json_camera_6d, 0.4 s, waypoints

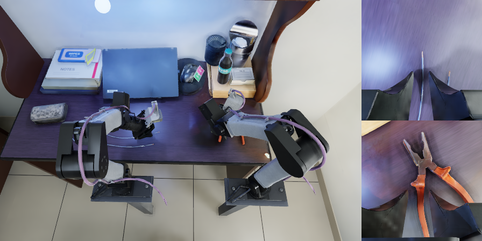R 190 6 937, 37 -26 89, 87 43 -24, 36. L -130 48 924, 66 17 73, 27 85 -45, 27. Camera 858, 0 -47 -88
{"right": {"position": [0.190, 0.006, 0.937], "rotation": [0.322, -0.864, -0.388, 0.870, 0.432, -0.239], "gripper": 0.036}, "left": {"position": [-0.130, 0.048, 0.924], "rotation": [0.699, -0.498, -0.514, 0.275, 0.850, -0.450], "gripper": 0.027}}

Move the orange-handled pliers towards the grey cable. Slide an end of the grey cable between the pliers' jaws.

{"right": {"position": [0.190, 0.006, 0.937], "rotation": [0.322, -0.864, -0.388, 0.870, 0.432, -0.239], "gripper": 0.035}, "left": {"position": [-0.132, 0.051, 0.925], "rotation": [0.700, -0.515, -0.495, 0.291, 0.839, -0.460], "gripper": 0.026}}
